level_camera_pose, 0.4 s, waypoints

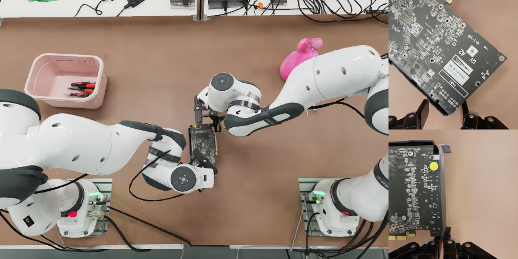R 92 990 360, 2 100 -5, -4 5 100, 3. L -17 987 123, 5 99 15, 69 7 -72, 44. Camera 1051, -1 95 32, 100 1 0
R523747340502600495496505600003 L496747281505599515569507428044

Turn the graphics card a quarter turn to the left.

R517755333501600491495509599000 L500752289506598518570508429044
